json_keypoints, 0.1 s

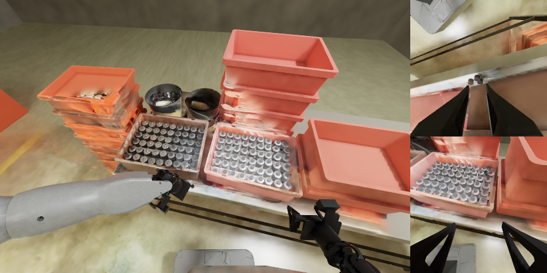R 282 -276 166, 80 -3 -60, -3 -100 1, 89. L 393 159 57, 24 -15 -96, 52 85 0, 33. Base. Camera 159 60 743, 60 0 -80, 0 -100 0
{"right": {"points": [185.9, -272.7, 237.9, 283.6, -221.1, 166.0, 280.8, -330.4, 166.8]}, "left": {"points": [364.2, 176.9, 172.6, 406.5, 181.7, 57.4, 378.8, 136.6, 57.4]}, "base": [0.0, 0.0, 0.000]}

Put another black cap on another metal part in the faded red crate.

{"right": {"points": [185.9, -272.6, 237.9, 283.7, -221.1, 166.0, 280.7, -330.4, 166.7]}, "left": {"points": [369.6, 175.9, 168.0, 413.1, 180.8, 53.1, 385.3, 135.3, 53.0]}, "base": [0.0, 0.0, 0.001]}
